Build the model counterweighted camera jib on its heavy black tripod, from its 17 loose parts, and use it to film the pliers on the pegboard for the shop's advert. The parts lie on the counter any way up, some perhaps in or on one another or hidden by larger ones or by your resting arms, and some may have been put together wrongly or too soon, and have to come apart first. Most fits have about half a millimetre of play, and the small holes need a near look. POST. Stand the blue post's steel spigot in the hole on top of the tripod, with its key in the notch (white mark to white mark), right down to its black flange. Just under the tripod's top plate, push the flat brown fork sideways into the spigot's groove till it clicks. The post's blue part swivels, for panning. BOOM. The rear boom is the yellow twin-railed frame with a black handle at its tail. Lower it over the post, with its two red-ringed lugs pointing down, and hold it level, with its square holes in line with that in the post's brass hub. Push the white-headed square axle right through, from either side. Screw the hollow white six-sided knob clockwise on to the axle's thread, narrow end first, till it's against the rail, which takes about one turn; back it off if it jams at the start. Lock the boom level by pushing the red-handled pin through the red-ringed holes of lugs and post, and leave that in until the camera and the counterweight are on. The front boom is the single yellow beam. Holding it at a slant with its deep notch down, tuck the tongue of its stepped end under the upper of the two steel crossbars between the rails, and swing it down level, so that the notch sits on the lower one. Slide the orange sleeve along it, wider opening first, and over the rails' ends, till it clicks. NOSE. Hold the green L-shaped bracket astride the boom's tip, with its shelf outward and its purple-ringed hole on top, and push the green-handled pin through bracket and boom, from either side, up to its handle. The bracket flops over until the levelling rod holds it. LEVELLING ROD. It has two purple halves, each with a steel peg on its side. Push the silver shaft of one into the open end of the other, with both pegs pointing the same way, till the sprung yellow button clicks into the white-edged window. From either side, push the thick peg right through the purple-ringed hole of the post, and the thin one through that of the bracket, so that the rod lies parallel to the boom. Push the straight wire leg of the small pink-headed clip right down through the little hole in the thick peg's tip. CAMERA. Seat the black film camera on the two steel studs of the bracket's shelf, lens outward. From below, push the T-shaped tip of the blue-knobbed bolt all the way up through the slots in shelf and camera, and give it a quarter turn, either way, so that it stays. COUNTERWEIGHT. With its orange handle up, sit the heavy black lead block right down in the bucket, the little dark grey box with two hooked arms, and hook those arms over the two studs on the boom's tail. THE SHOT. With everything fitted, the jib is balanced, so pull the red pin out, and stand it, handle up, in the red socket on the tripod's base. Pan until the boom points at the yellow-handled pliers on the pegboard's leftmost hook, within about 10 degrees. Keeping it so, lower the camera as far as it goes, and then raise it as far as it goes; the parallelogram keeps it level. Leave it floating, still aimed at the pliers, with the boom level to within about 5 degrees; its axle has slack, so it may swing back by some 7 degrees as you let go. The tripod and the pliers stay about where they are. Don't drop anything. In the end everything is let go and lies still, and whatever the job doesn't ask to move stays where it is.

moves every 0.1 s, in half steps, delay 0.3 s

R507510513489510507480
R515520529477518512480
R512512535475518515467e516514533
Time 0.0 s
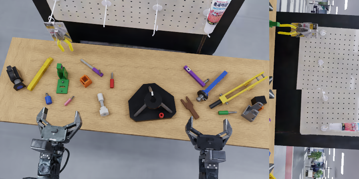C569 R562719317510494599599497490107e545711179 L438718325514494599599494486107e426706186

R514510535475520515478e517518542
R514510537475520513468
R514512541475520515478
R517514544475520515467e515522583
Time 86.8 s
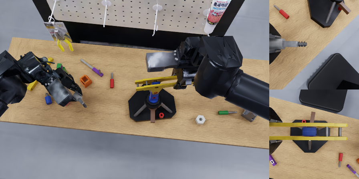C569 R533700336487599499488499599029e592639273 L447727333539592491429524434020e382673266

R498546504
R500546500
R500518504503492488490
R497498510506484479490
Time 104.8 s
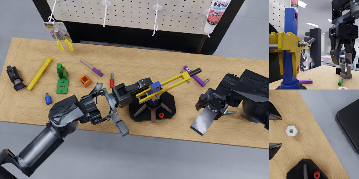C569 R563731319500600500421500561045e611649254 L512715341590499544501600500020e406703256

R500530496
R502524498
R502522498
R500518498
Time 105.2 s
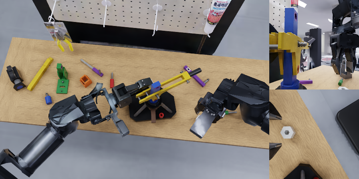C569 R563738318500600500421500561045e610651255 L512715341590499544501600500020e406703256

R500518498
R500516498e498516498
R500518496e498516498
R498512498
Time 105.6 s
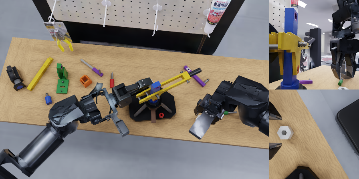C569 R563742318500600500421500561045e609653256 L512715341590499544501600500020e406703256

R500504500
hold
hold
hold
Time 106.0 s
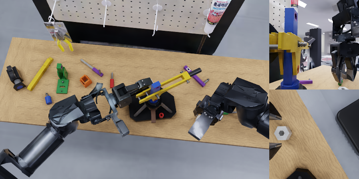C569 R563745318500600499421501561045e609655256 L512715341590499544501600500020e406703256

R496524502502496500500
R496546504502494500500
R500548496
R502538496
R500530498
R500526496
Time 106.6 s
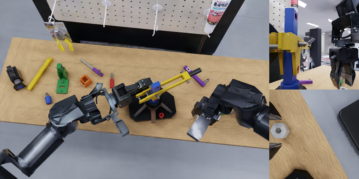C569 R563750319500600501419500559045e607657257 L512715341590499544501600500020e406703256

R502514498500500500460
R502506498500500500460
R502502498500500498467
R502502498500500498469
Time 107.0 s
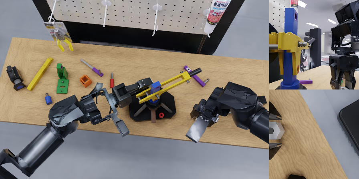C569 R563756319500600500419500559039e606659258 L512715341590499544501600500020e406703256

R500502498500500500469
R498502498500500500468
R498492498
R500482498
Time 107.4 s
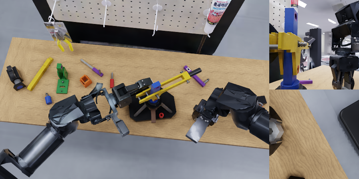C569 R563756319501600501419500559032e606659258 L512715341590499544501600500020e406703256

R500472500
R498466502
R498456502
R498446504
R498464504
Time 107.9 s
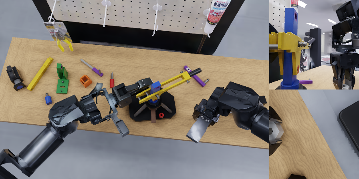C569 R563753318501600500419501559032e607658257 L512715341590499544501600500020e406703256

R498486502
R500498498
hold
hold
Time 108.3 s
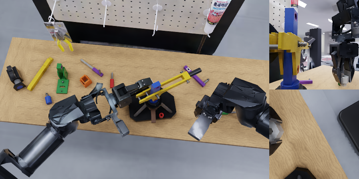C569 R563745319501600501419500559032e609655256 L512715341590499544501600500020e406703256

R494496499506486497490
R490492499513472493490
R486490498517468490490
R485490496517468490490
R485488496517468490490
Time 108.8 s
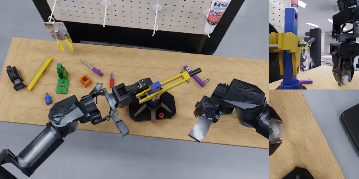C569 R563745319502600503417500556032e609655256 L512715341590499544501600500020e406703256

R488486497519470490490
R490484499519470490490
R490482497517470488490
R490476499519472488490
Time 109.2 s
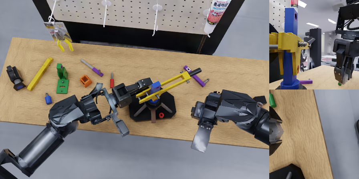C569 R560742319508598520405501532032e610653254 L512715341590499544501600500020e406703256

R490474499519472488490
R487474495519470486490
R483474494516470484490
R479480492516472482490
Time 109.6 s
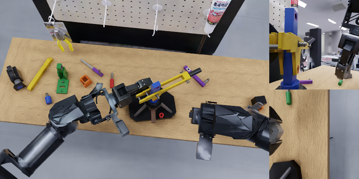C569 R558737320511593536401507511032e612651252 L512715341590499544501600500020e406703256

R477482494516472482490e500510500
R473490493516472482490e498514500
R474492499518474484490
R476496497518474484490
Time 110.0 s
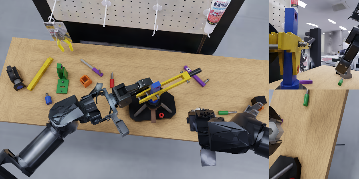C569 R556732319513585550402520492032e613650251 L512715341590499544501600500020e406703256

R480496498520474484490
R482498498520476484490
R484496500520476482490
R484496500520476482490
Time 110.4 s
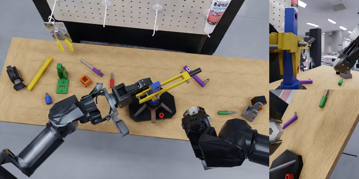C569 R551730320513574566409535478032e612652251 L512715341590499544501600500020e406703256

R484494502522476484490
R486496499522478484490
R486496498520478482490
R483494496520478482490
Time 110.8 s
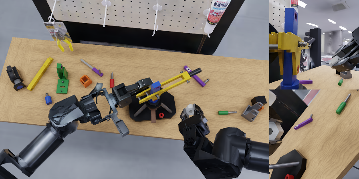C569 R548727322509560580419551470032e612653252 L512715341590499544501600500020e406703256

R484494498520478482490
R483494496520478480490
R481494494520478480490
R477492494520478480490e494512505
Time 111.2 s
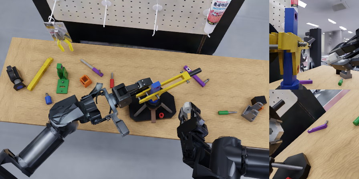C569 R545725323502544590432567469032e611655252 L512715341590499544501600500020e406703256

R477490492520478478490e493512507
R473492489520478478490
R473492489520478478490
R471492489520478478490
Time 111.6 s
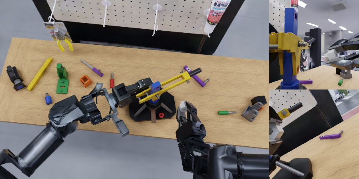C569 R542722323494530595447580471032e611656253 L512715341590499544501600500020e406703256

R469490489520478478490
R468490487518478478490
R470488487520478478490
R472488485520478478490
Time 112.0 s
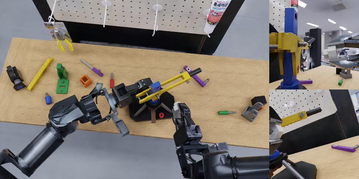C569 R535719321480515597468592479032e608656257 L512715341590499544501600500020e406703256

R472490485520478478490
R469488493518478478490
R472492501516482480490
R482494504513488487490
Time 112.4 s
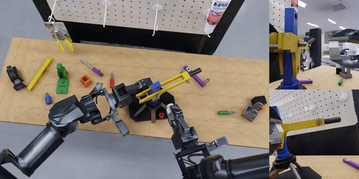C569 R529716319466505594486598490032e604654261 L512715341590499544501600500020e406703256

R489500509504494496490
R492500515
R492498515
R494498515502500498490
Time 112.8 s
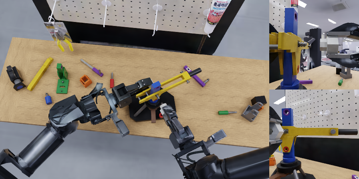C569 R524714319456500590497600498032e600652266 L512715341590499544501600500020e406703256

R494498515
R492500515
R493500511
R496500504
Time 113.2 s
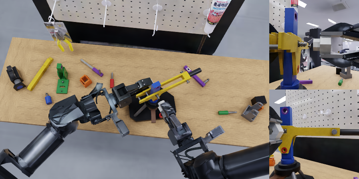C569 R523714321456501590498600499032e599651267 L512715341590499544501600500020e406703256

hold
hold
hold
R498500500500496500490
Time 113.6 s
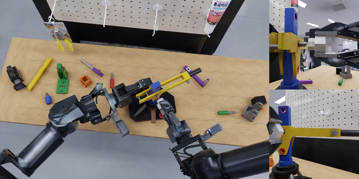C569 R522714323456500590499600499032e598651268 L512715341590499544501600500020e406703256

hold
R500500504
R498502504
R497500506
R497500508
R497500506
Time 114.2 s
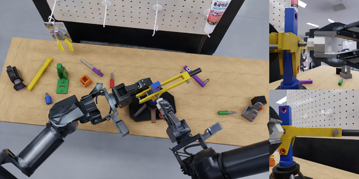C569 R521714323454500589499600499032e598651268 L512715341590499544501600500020e406703256

R497500506
R499500506
R498500504
hold
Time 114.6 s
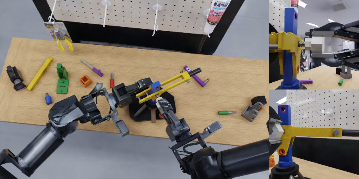C569 R521714324454500589499600499032e597651269 L512715341590499545501600500020e406703256

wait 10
R500498502498498500490
R502498500
R502496500
R502496502
R502496502
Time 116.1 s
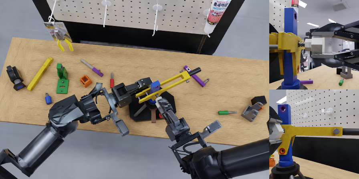C569 R521715324454501589498600498032e598650269 L512715341589499545501600500020e406703256

R502496502
R502496502
hold
hold
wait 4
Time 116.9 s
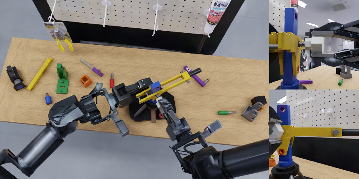C569 R521714324454501589498600498032e598650268 L512715341590499544501600500020e406703256

R498502500
R498504500
R496504502
R496502504
R496502502
hold
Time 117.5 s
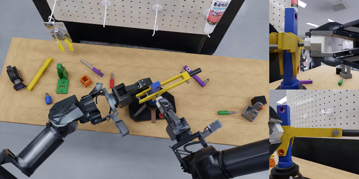C569 R521714325454501589498600498032e598650268 L512715341590499544501600500020e406703256

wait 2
R498502502
R496502504
R496500504
R496500504
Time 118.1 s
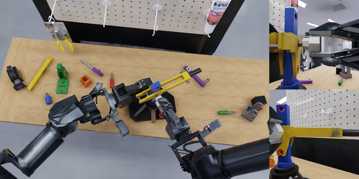C569 R521714325454501589498600498032e597650269 L512715341590499544501600500020e406703256

R496500502
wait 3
R496500502480500540490
R496502502458500581490
R498502502452500594490
R498502502452500594490
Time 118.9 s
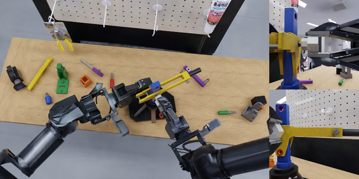C569 R520714326454501589498600498032e597650269 L512715341590499545501600500020e406703256

R498502502451500592490
R498502500453500591490
R498502500453500591490
R498502500451500592490e497566468
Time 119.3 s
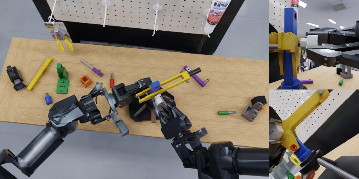C569 R520714326454501589433565465032e606658258 L512715341589499545501600500020e406703256

R496502500453500591490e495564468
R496502500454502593490
R496502500452502594490
R496500498451500592490
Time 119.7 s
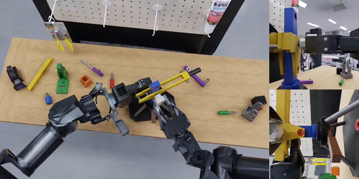C569 R520714327453501589412491454032e607669251 L512715341589499545501600500020e406703256

R496500498455500585490
R496500498471502553490e505518471 L502500498
R496500498470502556490e508518465 L502500498
R496500498477500545490
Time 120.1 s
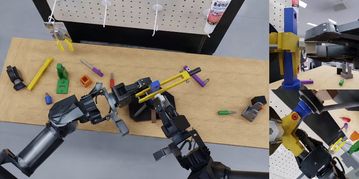C569 R520714327453500588443424470032e606677247 L512715341589499545501600500020e406703256

R496500498490500515490 L502500498
hold
hold
hold
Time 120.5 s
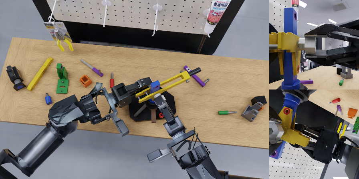C569 R519714327454500589471406485032e607680242 L512715341589499545501600500020e406703256

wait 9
R498500498480498538490
R498500498460498579490
R498500498453500589490
R498500500453500589490
R498500500467500564490
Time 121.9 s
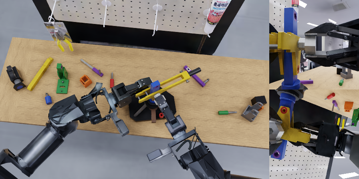C569 R519714327454500589483402491032e608680241 L512715341589499545501600500020e406703256

R498500500480502536490
R498500498483502530490e498514484
R498500498485502530490e496514484
R498500500485502530490
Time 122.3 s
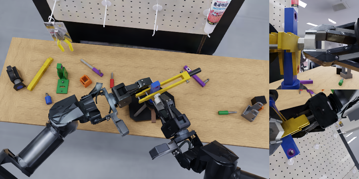C569 R519714327454500589544413523032e610681234 L512715341590499545501600500020e406703256

R498500500483502530490
R498500500472502555490
R498500500461500583490
R498500500457500591490
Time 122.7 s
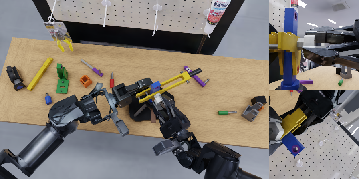C569 R519714327456501590562428531032e610683232 L512715341590499544501600500020e406703256

R498500500457502589490
R498500500477502549490e486528479
R498500500495500511490e493514487
hold
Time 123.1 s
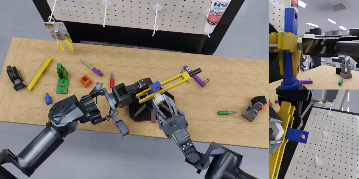C569 R519714327456502590589488544032e608686229 L512715341590499544501600500020e406703256

hold
hold
R498500500488500523490
R498500500479500546490
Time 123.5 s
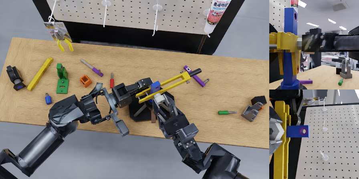C569 R519714327456502590590502544032e607689226 L512715341590499544501600500020e406703256

R500500498475502551490
R500500498475502551490
R500500496485500530490
R500502496497498506490
R500500496
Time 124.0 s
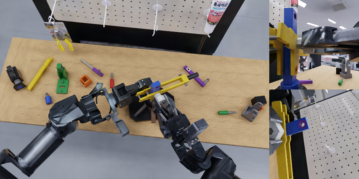C569 R519714327456502590586531541032e605691225 L512715341590499544501600500021e406703256

R499500494
R499500494
R501500492
R501500494
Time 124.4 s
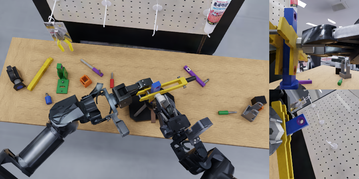C569 R519714327456502590581544539032e605692224 L513715341590499544501600500021e406703256

R499500494
R499500494 L498502502
R499500494 L498502502
R500500496 L498502502
R500500496 L498502502
R499500494 L498500502
R499500494 L498500502
R500500496
R500500496
R499500494
R499500494
R500500496
R498500498
R498500500
R498500498500498500514
R498500498500498500512
R498500498500500500509
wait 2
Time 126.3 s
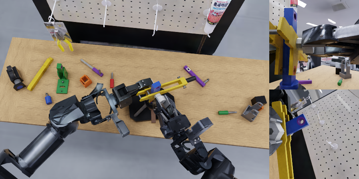C569 R519714327455502589580544540036e605692224 L512715341590499544501600500021e406703256

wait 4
R505500489
R510500479
R517502468
R518502464
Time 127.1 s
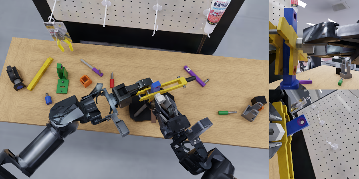C569 R519714327455502589580544540042e605692223 L512715341590499544501600500021e406703256

R512504477
R510502481
R512500479
R512502479
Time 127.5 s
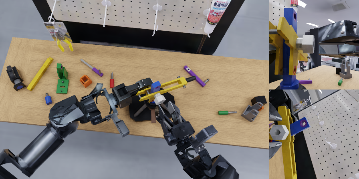C569 R522714321455502589580544540042e608689220 L512715341590499544501600500021e406703256

R508502483
R508502485
R509502487
R509502487
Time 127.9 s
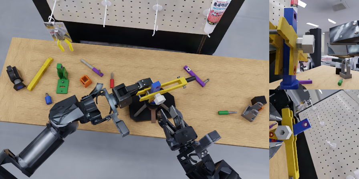C569 R524714317455502589580544540042e610687218 L512715341590499544501600500021e406703256

R506500485
R505500489
R504502496
hold
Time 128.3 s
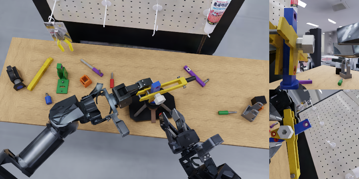C569 R526714314455502589581544539042e611686216 L512715341590499544501600500021e406703256

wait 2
L500502502503504494490
L500502502507510487490
L505502506506512485490
L507502505506512485490
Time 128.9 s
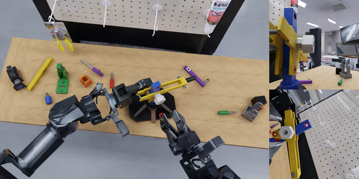C569 R526714313455502589580544540042e611685215 L512715341590498544503600500021e406703257

L507502505504514483490
L507502505504514483490
L509502505504512485490
L509502505504512485490
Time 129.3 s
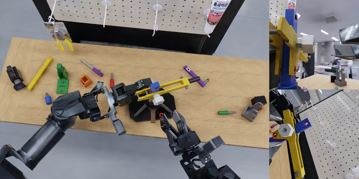C569 R526714313455502589580544540042e611685215 L513714341592484535515599505021e410701262

L508502503504514483490
L509502505504514483490
L511502505504512485490
L511504505502512486490
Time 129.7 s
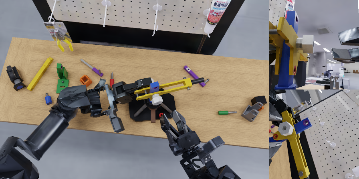C569 R526714313455502589581544539042e611685215 L513714341593471525528596506021e417699269

L508504503501508492490
L508504503
hold
hold
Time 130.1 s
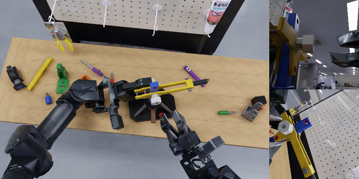C569 R526714313455502589581544539042e611685215 L514714341590459515540591506021e426694277

hold
L502502500500500502514
L500502500500500502511
L500502500500498500508
hold
